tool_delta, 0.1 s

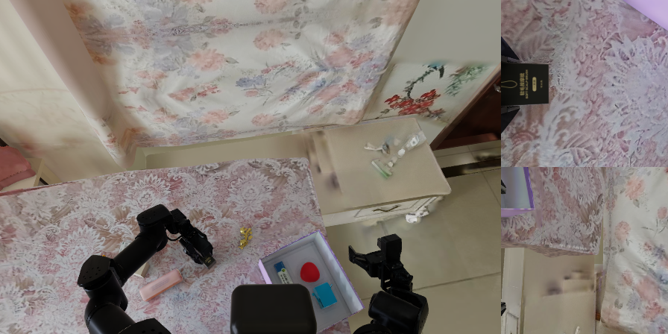R 375 1124 325, -22 60 77, 97 4 25, 94. L -156 1325 337, 32 88 -34, -72 0 -70, 38. Camera 1359, 1 88 47, 100 -1 0

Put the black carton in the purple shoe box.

R500500500500500500501 L513492485502502499485
